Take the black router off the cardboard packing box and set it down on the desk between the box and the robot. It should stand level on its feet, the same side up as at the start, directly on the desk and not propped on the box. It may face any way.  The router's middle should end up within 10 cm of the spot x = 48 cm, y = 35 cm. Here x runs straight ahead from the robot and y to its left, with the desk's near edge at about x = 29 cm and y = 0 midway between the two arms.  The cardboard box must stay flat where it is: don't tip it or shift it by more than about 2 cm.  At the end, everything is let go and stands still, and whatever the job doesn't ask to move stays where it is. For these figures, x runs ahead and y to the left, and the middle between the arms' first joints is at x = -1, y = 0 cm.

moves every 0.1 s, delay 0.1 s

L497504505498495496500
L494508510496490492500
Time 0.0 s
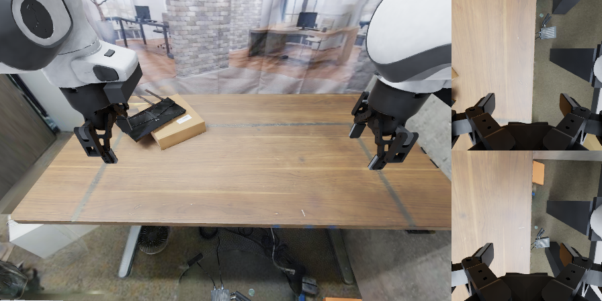C546 R568585327501600498499498400085e563499211 L441582332500600501499501400085e438499213

L490515518493482486500
L488520525490477481500
L484526534488472478500
L482529541486468476500
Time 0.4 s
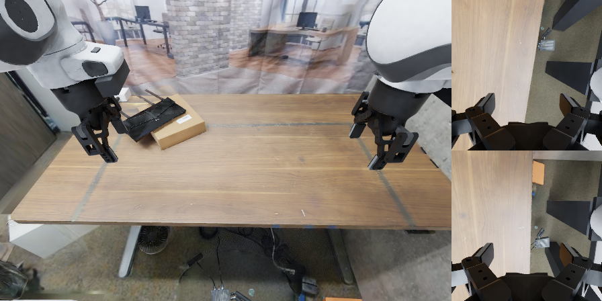C546 R568585327501600498499498400085e563499211 L438585334514599497515495401085e437496219

L479533547484464474500
L476534551483461472500
L471536555483459471500
L468537557482457470500
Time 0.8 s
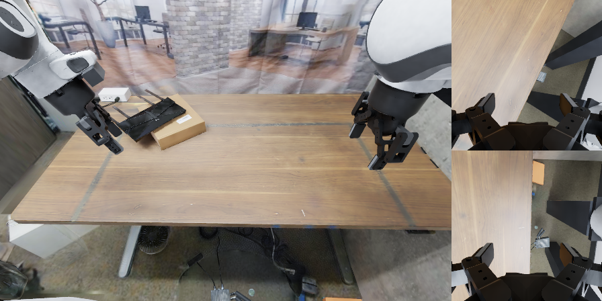C546 R568585327501600498499498400085e563499211 L432593346542591495545475415085e435492241

L464537558482456470500
L462537559482456469500
L459538559483456469500
L456538559484456469500
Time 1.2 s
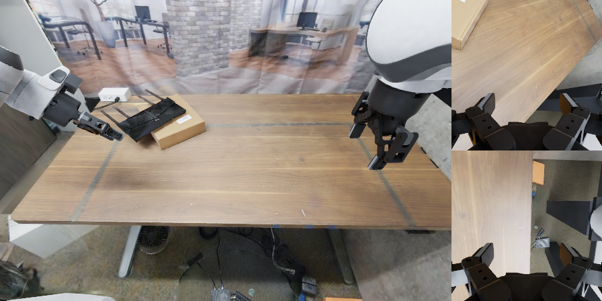C546 R568585327501600498499498400085e563499211 L420604363570570512566442453085e428495269

L453539556485457469500
L452539554486458470500
L452537549488460471500
L453536546490462472500
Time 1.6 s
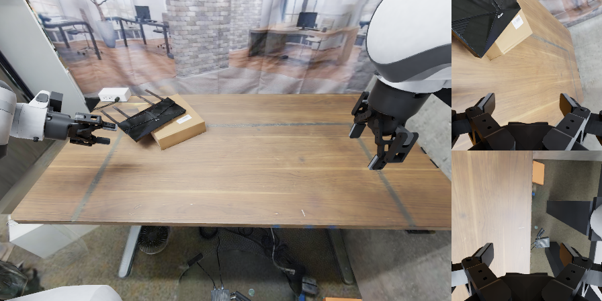C546 R568585327501600498499498400085e563499211 L408614377577553536560421488085e422502287

L456533540491465475500
L459530536493468477500
L465526531494473480500
L470522527496477482500
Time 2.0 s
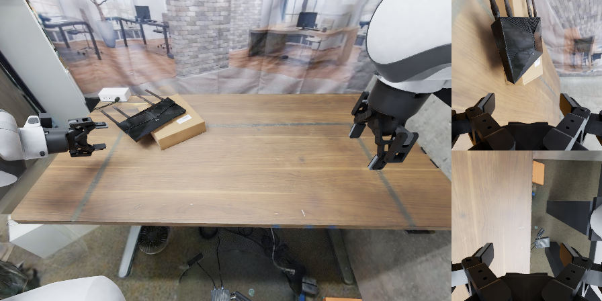C546 R568585327501600498499498400085e563499211 L394624388570539560539409514085e414512297

L477516521497483486500
L483512516498487489500
L490507511499492493500
L494503509500495495500
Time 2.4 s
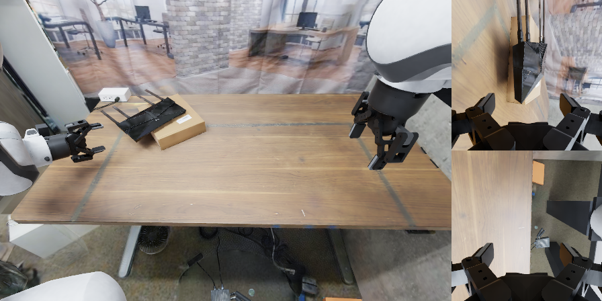C546 R568585327501600498499498400085e563499211 L388628392563533570524406523085e411516301

L496502507501497497500
L497501506501498497500
L497502506501498498500
L498502505500498498500
L498502505500498498500
L498502505500498497500
L498502505500498498500
L498502505
L498502505
L498503505
L498503505
L498503505
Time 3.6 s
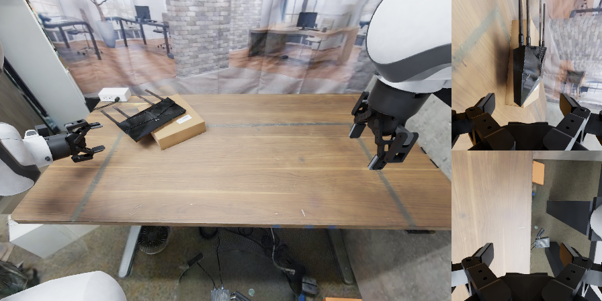C546 R568585327501600498499498400085e563499211 L387628393562533571522405524085e410517301

L498503504
L497503504
L498503503
L498503503
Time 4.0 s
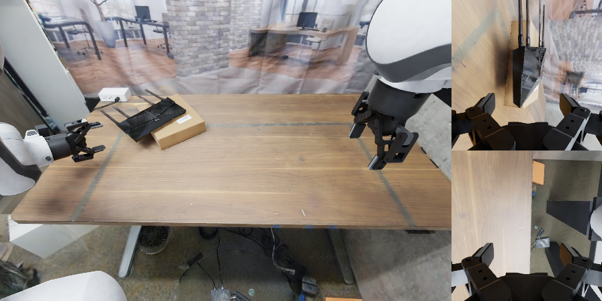C546 R568585327501600498499498400085e563499211 L387628394562532571522405524085e410517302

L498503502
L498503502
L501505508502499497500
L505507514504500496500
L512513525507501494500
L518519534509501492500
L522524541511502491500
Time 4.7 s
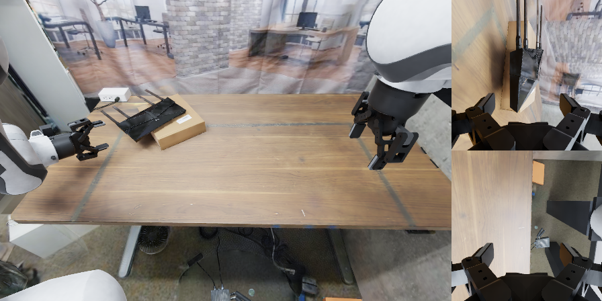C546 R568585327501600498499498400085e563499211 L390630399563526573516403520085e409522305

L524527544513502491500
L522525542513502492500
L520521539512502493500
L515514532509502496500
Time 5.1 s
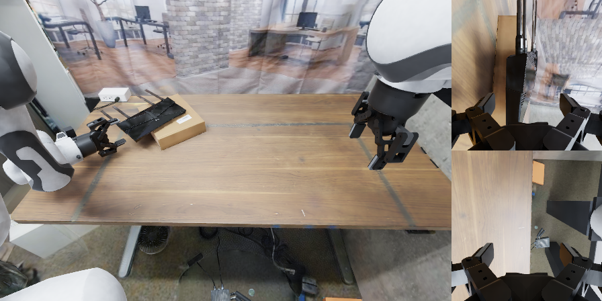C546 R568585327501600498499498400085e563499211 L398636410566514574507401512085e407531311

L512506526506501499500
L507501518504500500500
L505498512503500501500
L502499507502500501460
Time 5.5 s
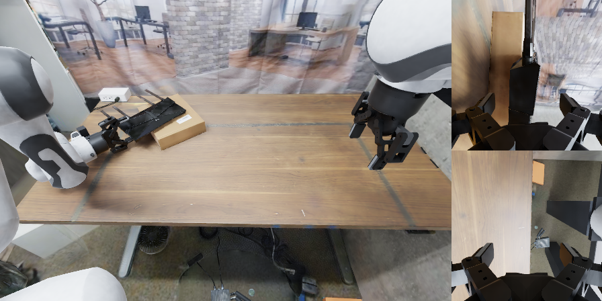C546 R568585327501600498499498400085e563499211 L402638417567508574504400507085e406538315

L501501504501499502460
L500502502501499501460
L501503502501499501460
L501503502501499501460
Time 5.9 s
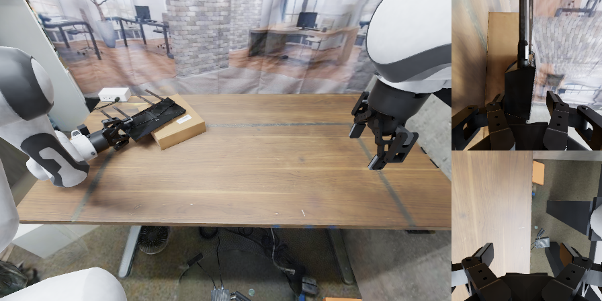C546 R568585327501600498499498400085e563499211 L403638418567507574504400506046e406538315

L501502502501499501460
L501501502501500502469
L501501502501500502469
L501501502501500502469
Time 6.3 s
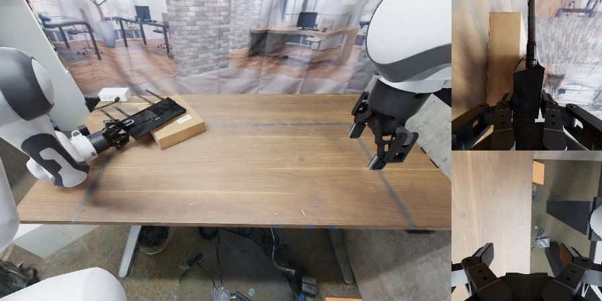C546 R568585327501600498499498400085e563499211 L403638418567507574504400506032e406538315

L501501502
L501501502
L501501502
L501501502
L501495502
L501489502501499500490
L501477500
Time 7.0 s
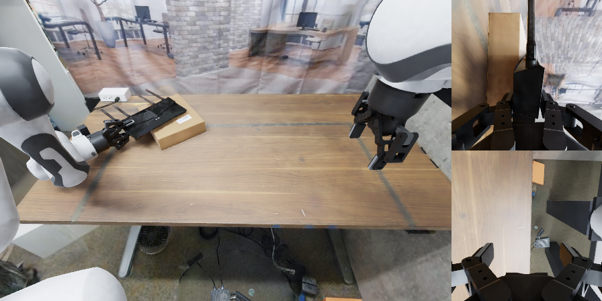C546 R568585327501600498499498400085e563499211 L403638418567507574505400506032e406538315

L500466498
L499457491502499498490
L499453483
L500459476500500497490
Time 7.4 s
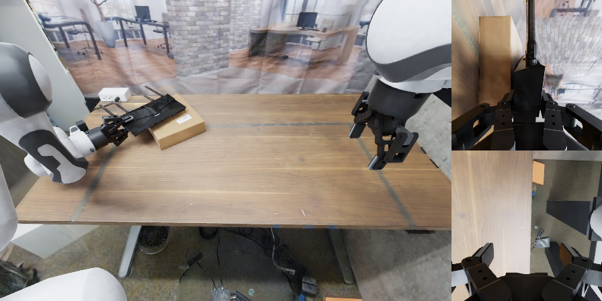C546 R568585327501600498499498400085e563499211 L402632420567506574506400503024e407535313

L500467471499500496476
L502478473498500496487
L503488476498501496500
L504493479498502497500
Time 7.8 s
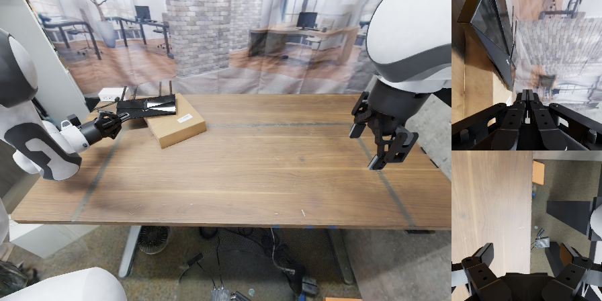C546 R568585327501600498499498400085e563499211 L401625417566505575506400502001e407529310

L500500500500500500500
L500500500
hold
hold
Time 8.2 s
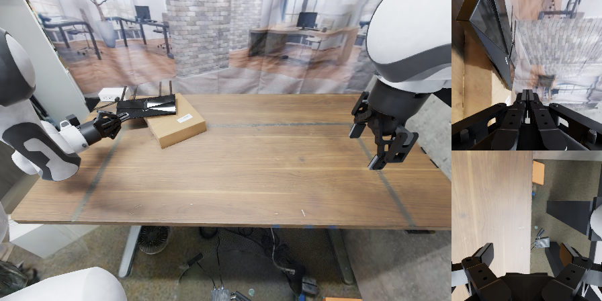C546 R568585327501600498499498400085e563499211 L401624417566505575506400502001e407529310

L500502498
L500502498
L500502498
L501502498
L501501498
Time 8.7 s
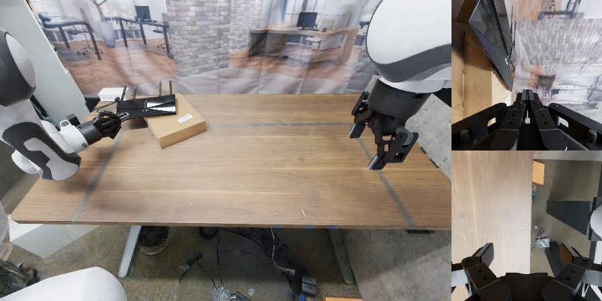C546 R568585327501600498499498400085e563499211 L401624417565505575506400502001e407529310

L488503498498500498540
L475505498496501498540
L465507500496501498540
L459509501495503499540
